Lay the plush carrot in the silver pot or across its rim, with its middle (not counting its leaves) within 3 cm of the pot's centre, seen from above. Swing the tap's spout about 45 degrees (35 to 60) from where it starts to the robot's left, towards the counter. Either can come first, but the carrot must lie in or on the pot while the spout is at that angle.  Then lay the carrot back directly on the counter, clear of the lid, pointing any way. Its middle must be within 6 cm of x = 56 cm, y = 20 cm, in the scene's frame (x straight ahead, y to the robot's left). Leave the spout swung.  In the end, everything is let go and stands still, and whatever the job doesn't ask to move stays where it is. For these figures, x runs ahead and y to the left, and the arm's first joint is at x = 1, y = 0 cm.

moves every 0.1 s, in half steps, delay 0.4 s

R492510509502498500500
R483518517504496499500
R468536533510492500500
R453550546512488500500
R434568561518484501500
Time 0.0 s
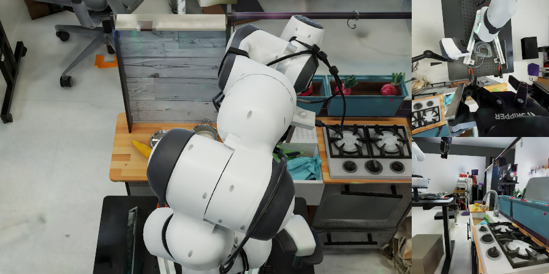C553 R525765441472592472404472506085e503664355

R424580572520480500500
R412596584524476500500
R404606592526474501500
R399614598528472501500
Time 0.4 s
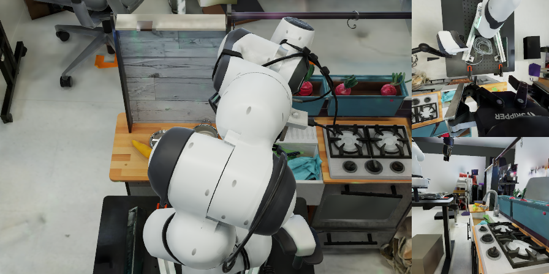C553 R520770447474594476404473500085e504663357

R398618602528472501500
R398620604529470499500
R400620604527470499500
R402622606527470499500
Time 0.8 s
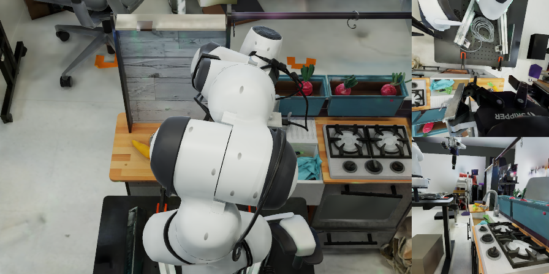C553 R506785461477596486404475485085e504662367

R403622610527470499500
R404622617529470497500
R403624623529470497500
R403626623529470497500
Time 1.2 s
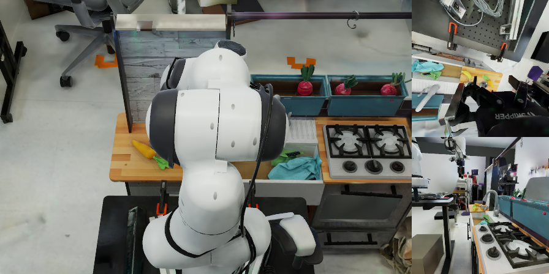C553 R489802475479598498408480468085e500663385

R402626625529470497500
R409620620527472497500
R417614613525476498500
R431598601522480500500
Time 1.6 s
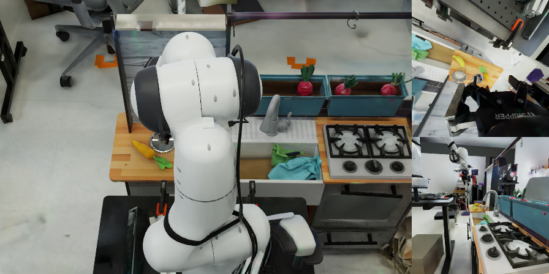C553 R473818489479597510413487452085e492670407

R443584593520482502500
R458566578516486501500
R468550565514490502500
R481530547510494502500
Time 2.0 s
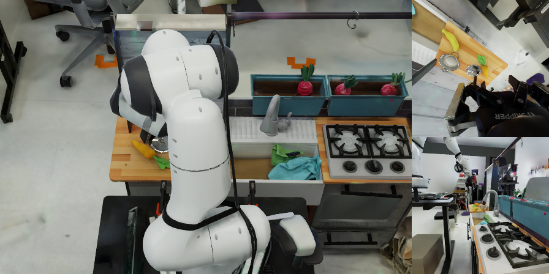C553 R459834503480596520420495440085e486683425

R490514533508496501500
R498504524
R499498516
R499498514
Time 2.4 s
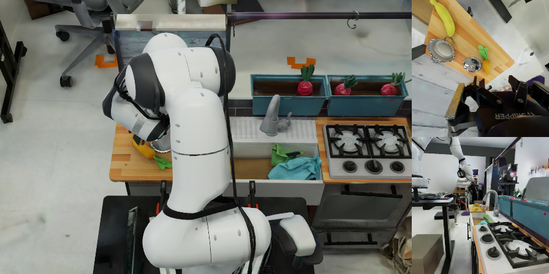C553 R453843510478595524424499435085e485692435

R502498513
R502500511
R503502507
hold
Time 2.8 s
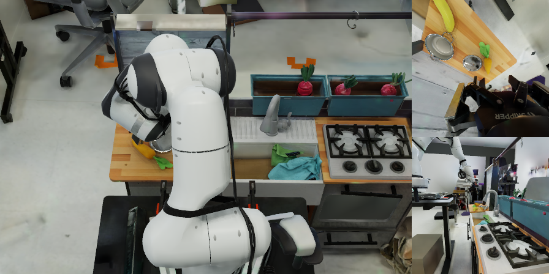C553 R452843512478594525425500434085e486695437

hold
hold
hold
hold
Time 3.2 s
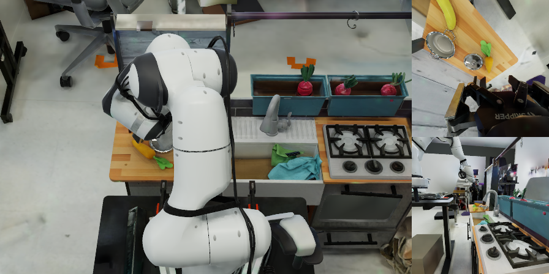C553 R453843513477594526425500434085e486695437

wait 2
R493514503500498500471
R487530506500498500471
R477558512500494500474
R471580517500492500484
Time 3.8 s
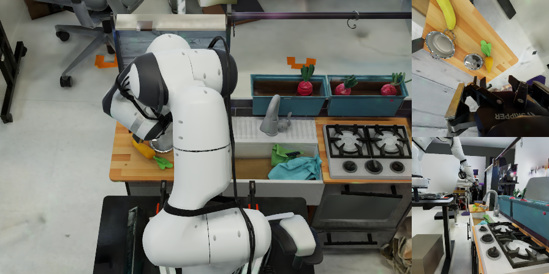C553 R453843513477594526425500434085e486696438

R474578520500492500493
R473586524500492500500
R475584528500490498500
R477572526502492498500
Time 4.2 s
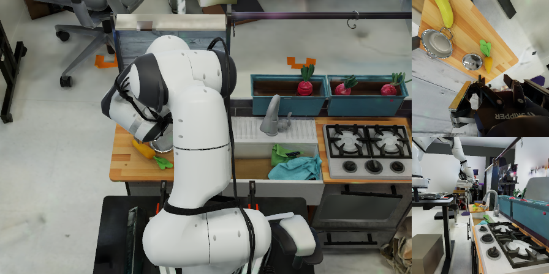C553 R450848514477594525426500433056e486700440

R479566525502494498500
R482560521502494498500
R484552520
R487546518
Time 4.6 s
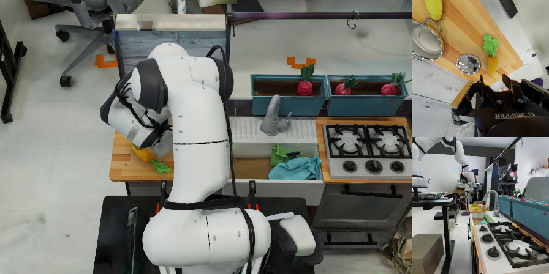C553 R447860516475594524428499430056e485709445

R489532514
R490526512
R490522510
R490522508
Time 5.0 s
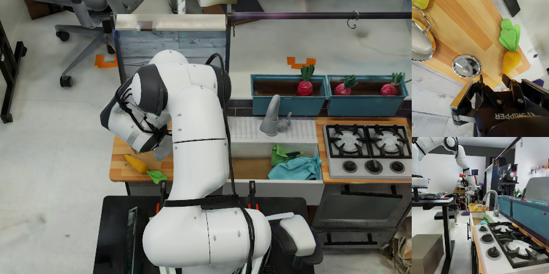C553 R445867518475594524429498430056e484717448

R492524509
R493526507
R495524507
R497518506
